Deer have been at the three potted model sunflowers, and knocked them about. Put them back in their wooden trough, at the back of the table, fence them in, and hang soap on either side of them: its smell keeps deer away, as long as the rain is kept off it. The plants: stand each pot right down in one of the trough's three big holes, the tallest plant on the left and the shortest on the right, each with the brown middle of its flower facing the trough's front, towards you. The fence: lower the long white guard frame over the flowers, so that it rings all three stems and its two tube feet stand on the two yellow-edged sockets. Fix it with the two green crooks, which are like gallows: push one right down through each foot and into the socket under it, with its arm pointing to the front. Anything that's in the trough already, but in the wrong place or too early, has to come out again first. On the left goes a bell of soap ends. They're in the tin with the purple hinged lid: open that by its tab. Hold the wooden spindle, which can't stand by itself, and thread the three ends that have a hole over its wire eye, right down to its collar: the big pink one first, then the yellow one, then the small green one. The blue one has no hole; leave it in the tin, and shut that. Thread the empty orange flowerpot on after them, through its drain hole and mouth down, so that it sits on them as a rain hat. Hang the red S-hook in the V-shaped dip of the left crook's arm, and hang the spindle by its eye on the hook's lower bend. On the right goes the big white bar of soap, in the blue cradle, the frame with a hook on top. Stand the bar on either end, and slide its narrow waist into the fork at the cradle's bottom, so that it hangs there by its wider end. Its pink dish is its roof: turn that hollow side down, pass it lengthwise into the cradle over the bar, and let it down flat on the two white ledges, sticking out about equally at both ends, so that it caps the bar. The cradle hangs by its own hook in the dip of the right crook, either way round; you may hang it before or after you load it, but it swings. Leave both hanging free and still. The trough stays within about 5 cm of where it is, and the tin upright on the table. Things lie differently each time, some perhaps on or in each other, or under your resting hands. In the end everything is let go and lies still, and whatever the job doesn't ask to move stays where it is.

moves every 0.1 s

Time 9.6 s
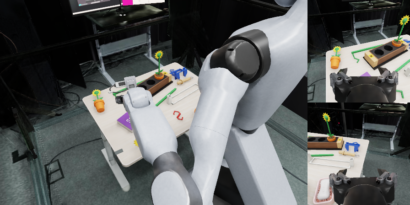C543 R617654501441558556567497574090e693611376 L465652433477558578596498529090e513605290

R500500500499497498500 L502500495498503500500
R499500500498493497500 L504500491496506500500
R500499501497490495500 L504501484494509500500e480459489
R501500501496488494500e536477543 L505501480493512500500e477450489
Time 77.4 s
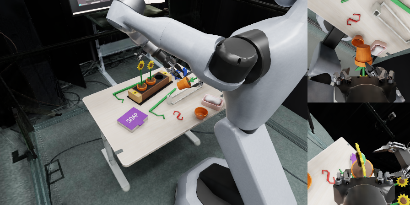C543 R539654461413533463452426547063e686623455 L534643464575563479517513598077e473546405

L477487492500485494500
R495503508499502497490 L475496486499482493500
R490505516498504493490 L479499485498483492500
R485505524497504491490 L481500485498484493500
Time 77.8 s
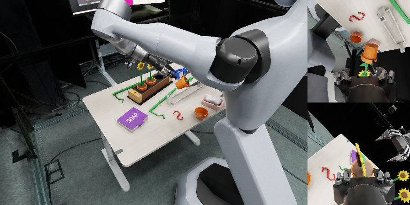C543 R536656466414539466449431551063e683624457 L524640460584554498494514599077e465547389

R482506528496505489490 L482502486499485494500
R486505523497504492490 L488501490499490495500
R486504522497504492490 L488500491499490495500
R485509527496505488490 L487500490499488494500
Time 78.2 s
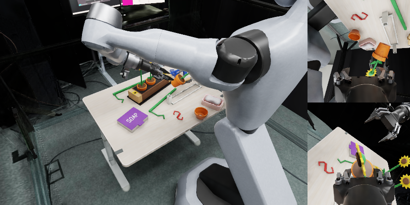C543 R530659476419549469443442558063e673627464 L518640456587547512478516596077e461549377

R485504524497504491490 L486502489499489495500
R485505525497504491490 L487502490499489495500
R484508527496505489490 L486501490499487495500
R484504525497505491490 L487502489499489496500
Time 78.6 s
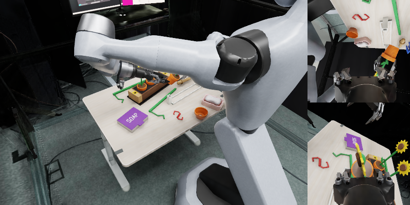C543 R525662486424558471440453565063e663628471 L513641453587542525464519591077e459551366

R485506525497504491490 L488500490499489495500
R484509528496505489490 L485499492500487494500
R486506526497505490490 L486502490499489495500e500510470
R486506526497504490490 L487502490499489495500e501510470
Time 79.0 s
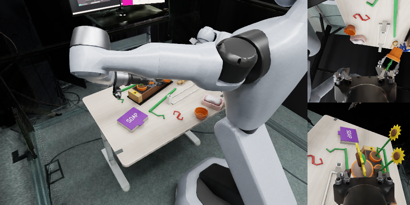C543 R518665497432568473439467572063e648626478 L506641448584536541450523583077e459555352

R484509529496505488490 L485500491500487494500
R486507526497505490490 L487500492499489495500
R487507526497505490490e471478521 L488502490499489495500
R486509529496505488490e466473523 L486500491499488495500
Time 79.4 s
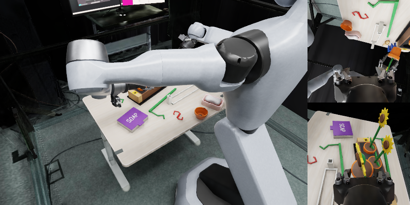C543 R512668507441576474440480577063e635620486 L500640445578530555438528574077e461557341

R486506527498504490490 L486502490499489495500
R486507526497505490490 L486500491500489495500
R487510530496506488490 L484501490499487494500
R488505525497505491490e465471512 L487502490499489495500
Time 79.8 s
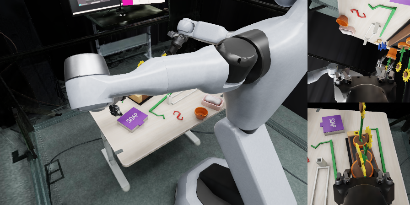C543 R506670518450583473443493582063e618611491 L493640442570525567429533562077e464560330

R492505522498504492490e470471510 L487502490499488495500
R494508523498504491490 L482501489499485493500
R494503513498502495490 L479502485499483492500
R500501506 L479502486499483492500
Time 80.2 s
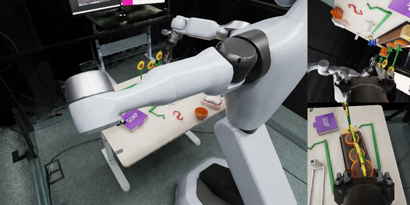C543 R502672524456586473446499584063e607602493 L485640437555519581421541545077e469562318

R504502503e504491505 L480502485499483492500
R502500501e504490506 L480501486498483492500
R503500503 L480501486498483492500
R502500502 L481499488500484493500
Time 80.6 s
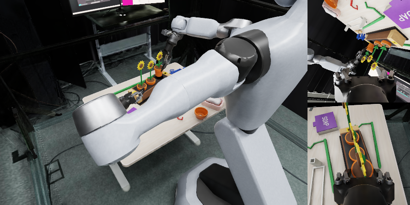C543 R503672524457586473446500584063e608600494 L476641431536516592417551523077e477566305

L488499493500490496500
L492500494500492497500
Re503491505 L490499495500492496500
Re504489506 L490501493500492496500
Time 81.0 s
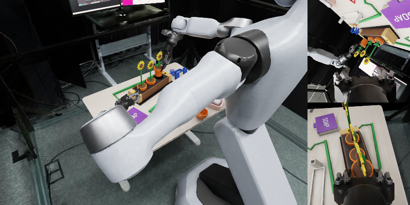C543 R503672524456586472446500584063e608599495 L471641428524514596418556512077e483567299

R503500503 L492501495499494497500
L495500496499496498500
L496499498500496499500
L495500498500496498500
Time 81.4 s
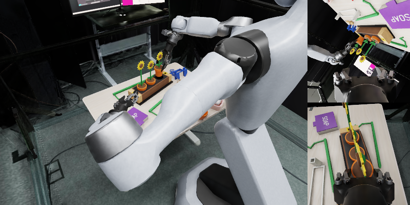C543 R503673524457586473446500584063e609597496 L469641427518514597419558507077e486568296

L495500497500496498500
Re502492504 L495502496500495498500
Re502490504 L496501497500496498500
R502501502 L499501498
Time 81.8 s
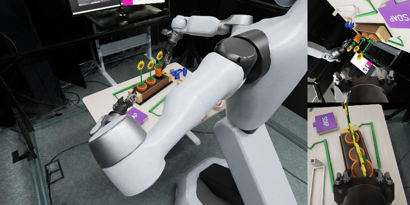C543 R503672524457586473446500584063e609595497 L467641426513514598420560502077e487568295

hold
hold
hold
R500510500501501499490
R501519500
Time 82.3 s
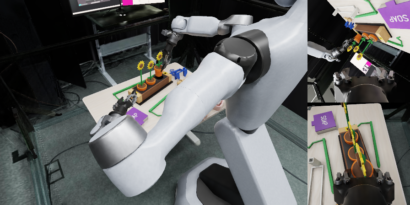C543 R503674525457586474447499585063e609595496 L467641426513514598420560502077e487568295

R502524498
R502522499
R501517500
R501511500
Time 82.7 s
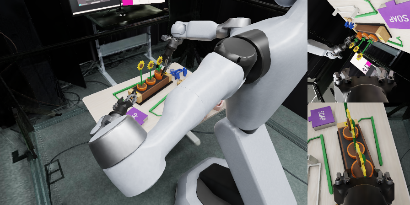C543 R503681524457586474447499585063e607598495 L467641426513514598420560502077e487568295

R501509500
R501509499
R501510499e498498500
R501509499e497497500
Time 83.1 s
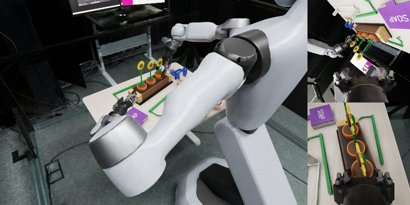C543 R503684524457586474447500585063e606598494 L467641426513514598420560502077e487568295

R501508501
R500507500
R500507499
R501505499
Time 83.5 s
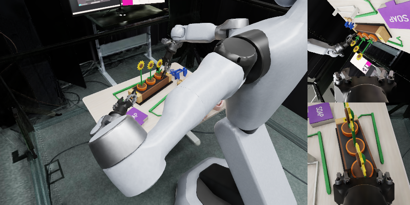C543 R503686525457587474447499585063e605598494 L467641426513514598420560502077e487568295

R501503499
R500502499
R500502499
hold
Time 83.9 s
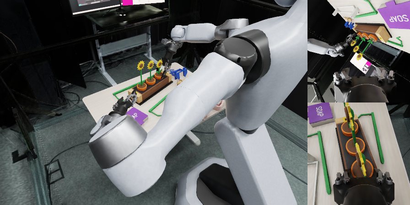C543 R503687524457587474447499585063e605598494 L467641426513514598420560502077e488568294

hold
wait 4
R500500500500500500516 L500500500500496498500
R500500500500500500516 L500500500500492495500
R500500500500500500514 L502500500500489491500
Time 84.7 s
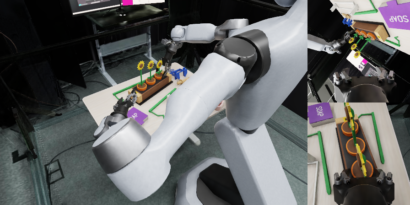C543 R503687524457587474447500585075e605598494 L466641426505514599424564495077e490568292

R500500500500500500505 L503501500500486489500
R505491503 L504500500500485489500
R509481506 L505500500500486489500
R508469506 L504499500500487490500
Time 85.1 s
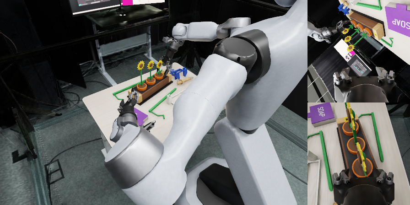C543 R506683526458587474447500585077e608597496 L465641425485515598437575479077e496569288

R503463501500499502500 L504500500500488490500
R501467498 L504499501501491492500
R495470493499499503500 L503499501501492494500
R489469487498499504500 L501499501500491494500
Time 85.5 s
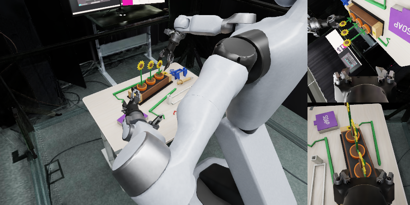C543 R506670524455585473446499584077e614593499 L465642425473518595450581470077e499570286

R486466484498498504500e504486506 L502499501500490493500
R491477490499499502500e502487505 L502498502501494495500
R495479489500499502500 L503499502501494495500e511510495
R496475482498498502500 L500500500500491494500e514514493
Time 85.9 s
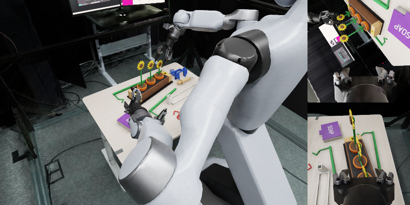C543 R502660519453583470445499584077e616589500 L465642425463521590461585464077e501572285

R493468479498497503500 L502497502501490493500
R494477486499498503500 L502497502501494495500
R510490485499499500500 L503498502501494495500
R524497481499499498500 L499500500500490493500e518521495
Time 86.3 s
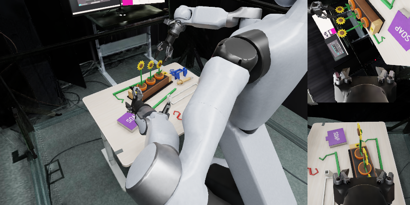C543 R503653513452582468443499582077e620587501 L465642425454525585473588460077e504576284

R524498479500498498500e527493505 L502498502500491493500e523526493
R523508484501498497500e523493504 L502496503501491494500
R527517490502499495500 L501497503501491494500
R530523493502500495500 L502498502501491493500e519528500
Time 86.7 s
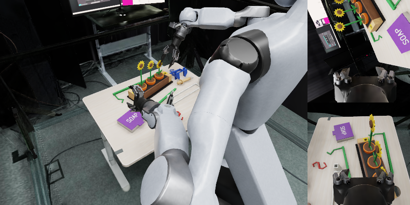C543 R514657508456584469442500582077e630586503 L465642425445531578488589456077e510584283

R520516494502499497500 L502498502501494495500e526529497
R520516493502499496500 L501496503502495496500
R524520493503499496500 L500498502501495497500
R529526493503499495500e517497500 L501498502501495497500e520524502
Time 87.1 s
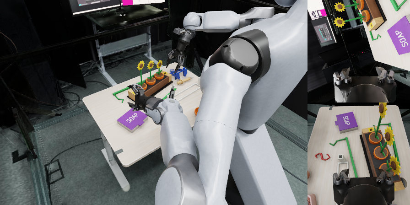C543 R523665506461588472442500581077e636587502 L465642425441534573497590456077e516593282

R519517494502499496500e510494501 L501499501500497498500e528526501
R519515494503499496500 L500498501
R523518495504499495500 L499497501
R530524493503498494500 L499498501e519514502
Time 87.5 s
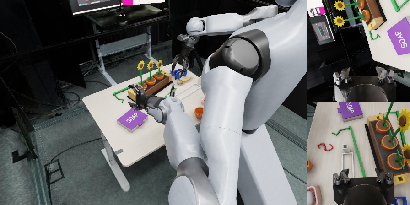C543 R531673504467591475440500580077e641586502 L465642425440535572499590456077e523598283

R519516493502498496500 L499498501e524517502
R520516494503499496500 L498498500
R522517494504498496500 L498497501
R525518493503498496500 L499498501e511508502
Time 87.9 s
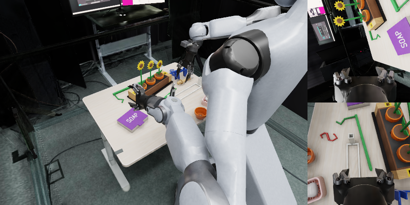C543 R540680502473594479438500579077e644587502 L465642425440535572499590456077e529602283

R519514494503499496500 Le514510503
R513509496502499497500 L499498500
R510507496 L499498501
R510507498501499498500 L499498501
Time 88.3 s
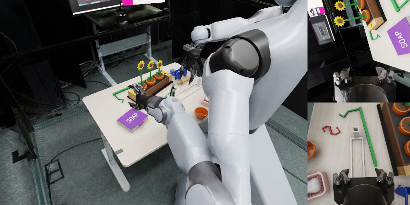C543 R545684501476595481437500578077e647587501 L465642425440535572499590456077e533605283

R510508498e501493502
R508505497501499498500e501492502 Le508506502
R507503499 Le509507502
R506503499502500499500 L499498501
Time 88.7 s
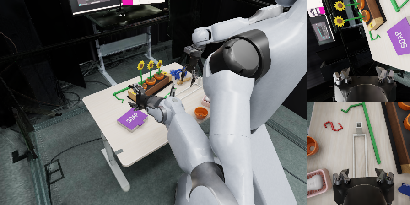C543 R547686500479596482437500577077e647585502 L465642425440535572499590456077e535606284

R506504499 L499498501
R507504497501499499500
R506504498e500494501
R503502498e499494502
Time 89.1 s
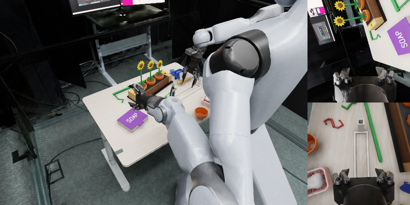C543 R549687500480597484436499577077e648584502 L465642425440535572499590456077e535606284

hold
hold
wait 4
R499511499
R498521498
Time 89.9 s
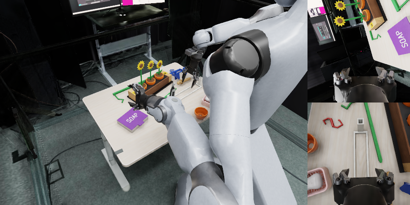C543 R549689499479597484436499577077e647585502 L465642425440534572499590456077e535606284

R500519497
R500516499
R497515500
R499516498
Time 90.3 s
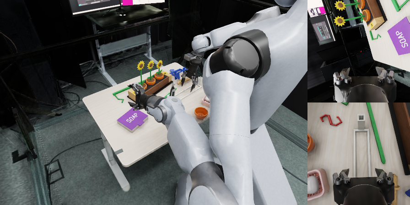C543 R548696498479597484436499577077e645588501 L465642425440534572499590456077e535606284

R499514499
R500510500
R499508499
R499508500
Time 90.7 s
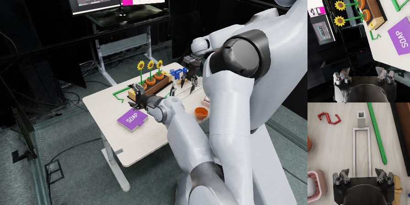C543 R548699498479597484436499577077e644590501 L465642425440534572499590457077e535606284

R499508499e494498501
R500508500e494497501
R500506501
R499505500
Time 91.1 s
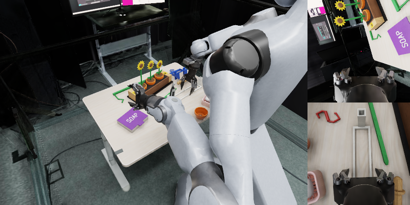C543 R547702498480597484436499577077e642589501 L465642425440534572499590457077e535606284

R499503499
R500502499
hold
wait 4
R500500500499500500460
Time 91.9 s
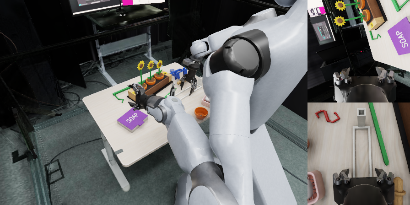C543 R547702497480597484436499577077e642590501 L465642425440534572499590457077e535606284

R500500500499500500460
R500500501500501500460
R500500500500500500460
R500500500500500500460
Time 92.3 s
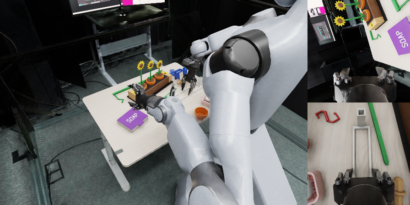C543 R547702498480596483436500577056e642590501 L465642425440534572499590457077e535606284

R500500500500500500460
hold
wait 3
R500486500 L504499502504501497460
R500473500 L508497503508502495460
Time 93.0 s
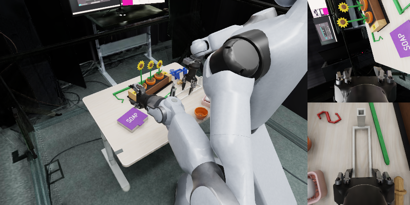C543 R548700497480597483436501577056e643589501 L467641426442532575501592461057e536606284

R492464497496501505490 L510496501510502494460
R487463492492501509490 L512496502512502492479
R492475495494501506490 L507498501508502494491
R488477493492501508490 L508498501509502494500
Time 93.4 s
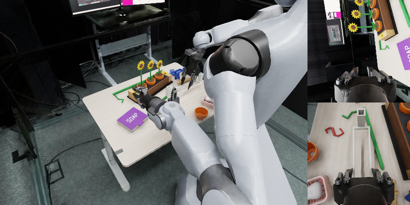C543 R545689495473593476438502578056e647586501 L471639428447527581508596473027e542605283

R483474486488501512490 L512494503514503492500
R483472489487502514490 L515496503515503490500
R483472489487502513490 L515497503515504490500
R483472489487502513490 L516496503515504490500
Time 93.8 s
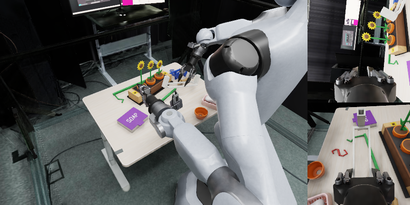C543 R538678489456580460438505578056e652588500 L477635430455513588519598495027e547606283

R483472489486502514490 L515497503514503490500
R484473489486503513490 L516497504514504490500e502502501
R484473490487503513490 L515496505515504490500e500504502
R483472488487502513490e504518492 L515496505515504490500
